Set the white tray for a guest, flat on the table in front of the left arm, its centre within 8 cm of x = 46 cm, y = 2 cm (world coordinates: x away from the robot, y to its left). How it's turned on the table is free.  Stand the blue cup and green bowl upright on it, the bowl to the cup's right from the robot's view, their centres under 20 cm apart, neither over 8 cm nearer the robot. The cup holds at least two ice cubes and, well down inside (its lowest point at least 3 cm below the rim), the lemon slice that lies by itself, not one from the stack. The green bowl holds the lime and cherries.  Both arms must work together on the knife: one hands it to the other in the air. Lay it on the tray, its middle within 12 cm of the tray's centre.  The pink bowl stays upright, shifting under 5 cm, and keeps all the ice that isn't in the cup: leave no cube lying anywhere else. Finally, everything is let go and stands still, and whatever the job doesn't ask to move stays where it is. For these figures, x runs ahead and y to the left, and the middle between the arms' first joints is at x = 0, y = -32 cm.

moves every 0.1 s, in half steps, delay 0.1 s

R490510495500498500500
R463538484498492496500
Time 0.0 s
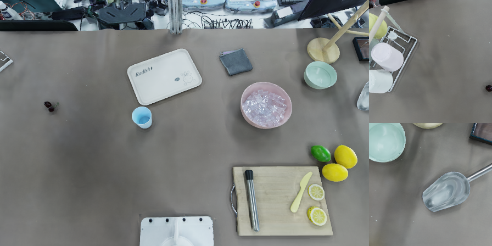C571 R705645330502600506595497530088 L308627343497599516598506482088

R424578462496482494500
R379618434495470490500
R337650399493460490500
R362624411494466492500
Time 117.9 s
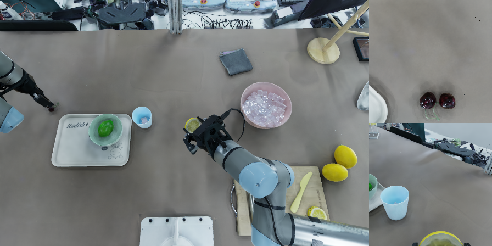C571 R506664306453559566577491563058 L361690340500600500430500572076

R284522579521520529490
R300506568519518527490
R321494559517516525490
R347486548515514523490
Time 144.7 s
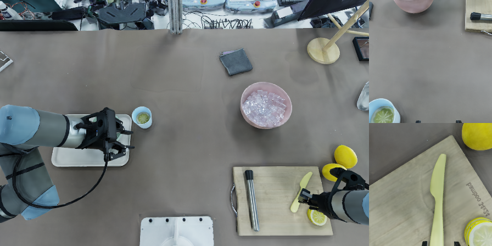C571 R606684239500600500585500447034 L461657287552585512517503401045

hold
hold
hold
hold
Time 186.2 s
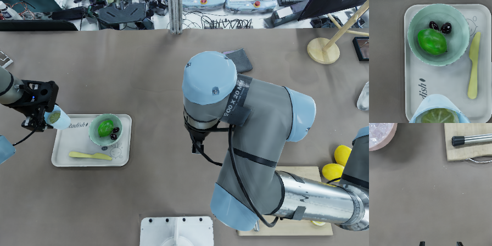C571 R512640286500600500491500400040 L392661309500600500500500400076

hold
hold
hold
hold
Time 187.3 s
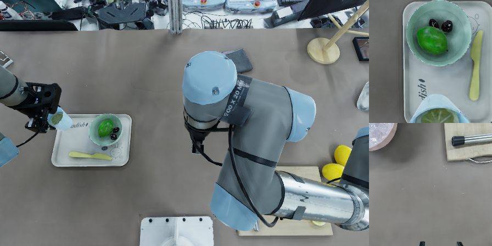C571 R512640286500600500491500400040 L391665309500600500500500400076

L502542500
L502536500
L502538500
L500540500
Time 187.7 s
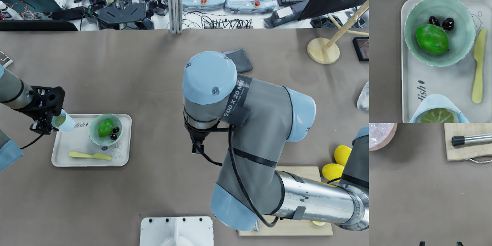C571 R512640286500600500491500400040 L392670309500600500500500400076

L500542500
L500538500
L502536500
L502534500
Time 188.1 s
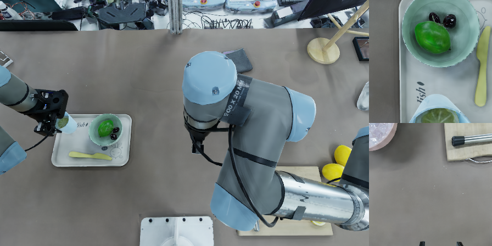C571 R512640286500600500491500400040 L391674309500600500500500400076

L502534500
L502532500
L502530500
L502528500
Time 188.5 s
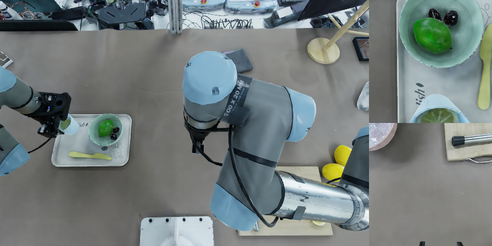C571 R512640286500600500491500400040 L391678309499600500500500400076

L502526502
L502522502
L504520502
L504518502
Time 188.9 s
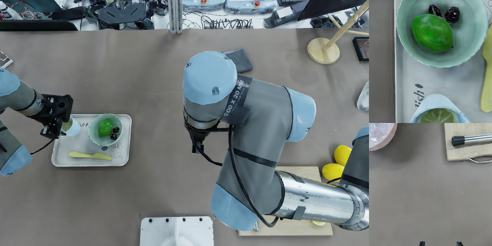C571 R512640286500600500491500400040 L391682309499600500500500400076

L504516500
L504514500
L504512500
L504510500
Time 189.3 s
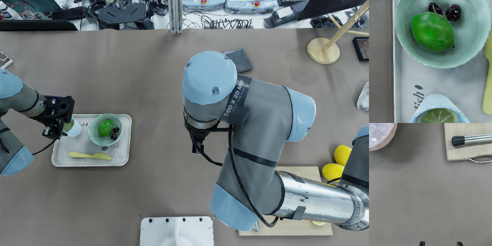C571 R512640286500600500491500400040 L391684309499600500500500400076

L504510502
L504510502
L504508502
L502508502
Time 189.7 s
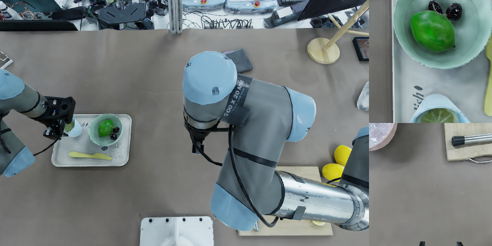C571 R512640286500600500491500400040 L391685309499600500500500400076

L502508500
L502508500
L504508500
L504508500
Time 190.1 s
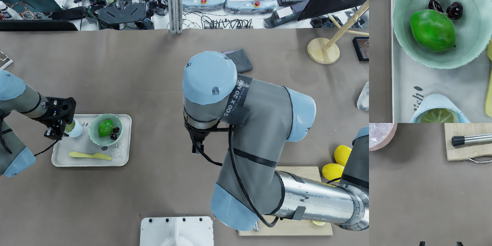C571 R512640286500600500491500400040 L391686309499600500500500400076

L504508500
L504508502
L504508502
L504506502
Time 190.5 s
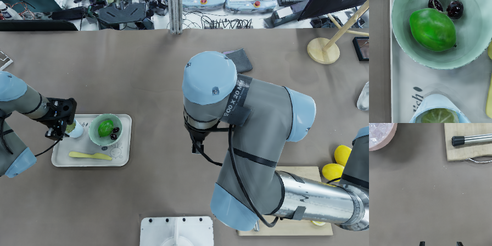C571 R512640286500600500491500400040 L391687309499600500500500400076

L502504502
hold
hold
hold
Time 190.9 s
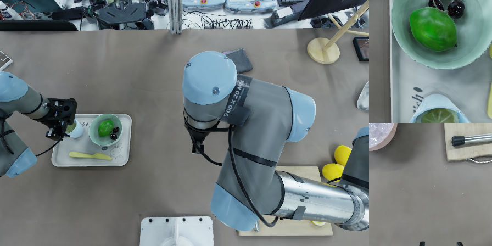C571 R512640286500600500491500400040 L391688309499600500500500400076

hold
hold
L502500500500500500514
L500498498500500500512
L500474498500500500512
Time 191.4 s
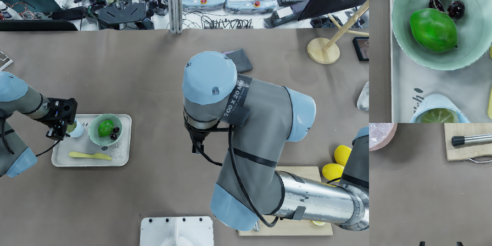C571 R512640286500600500491500400040 L392688309500600500500500400076

L498450498500500500512
L479418489500500500508
L457394480
L434382468
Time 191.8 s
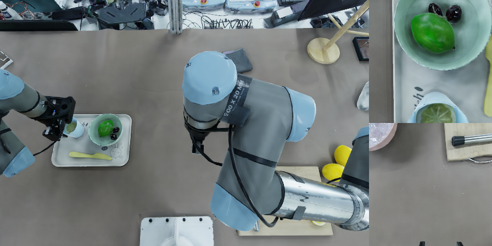C571 R512640286500600500491500400040 L391683309500600500500500400088

L418376460
L416388458
L420400460
L442430469
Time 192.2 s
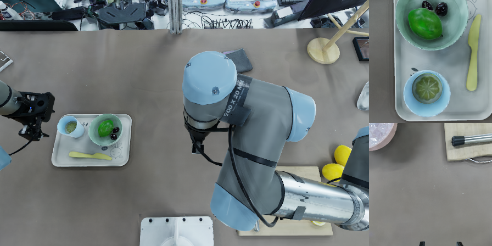C571 R512640286500600500491500400040 L383669305500600500500500400088

L461454480
L479474487
L488486493
L494492496
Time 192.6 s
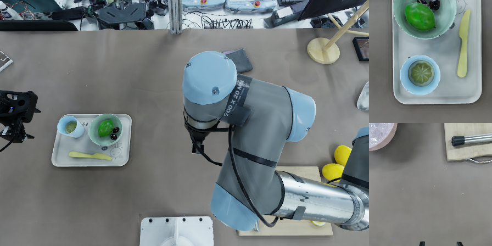C571 R512640286500600500491500400040 L377662302500600500500500400088

L496496498
hold
hold
hold
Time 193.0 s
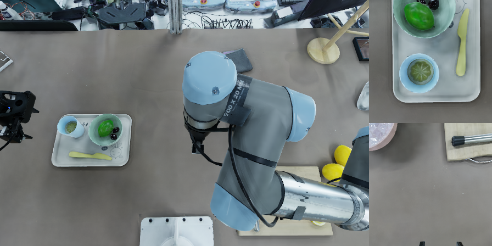C571 R512640286500600500491500400040 L377662302500600500500500400088

hold
hold
hold
hold
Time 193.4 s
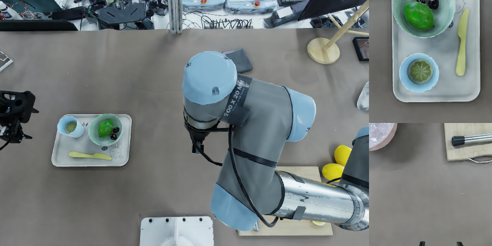C571 R512640286500600500491500400040 L377662302500600500500500400088

hold
hold
hold
hold
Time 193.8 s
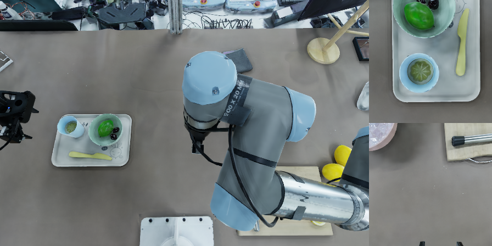C571 R512640286500600500491500400040 L377662302500600500500500400088

hold
hold
hold
hold
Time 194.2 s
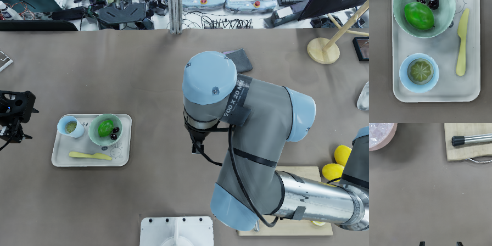C571 R512640286500600500491500400040 L377662302500600500500500400088

done
